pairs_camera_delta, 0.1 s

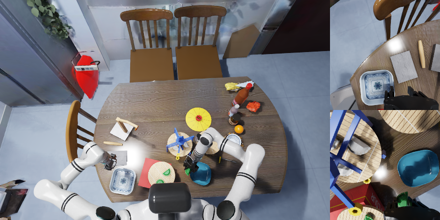R 137 349 1138, -20 69 69, 82 50 -26, 31. L -296 306 1110, 2 41 91, 28 -88 39, 42. Camera 1302, -2 -41 -91

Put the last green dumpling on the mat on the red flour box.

R: position x=-37 y=-12 z=-23 rotation rx=+0.4 ry=+1.9 rz=+5.8 grip=-12 | L: position x=+0 y=+0 z=+0 grip=+1
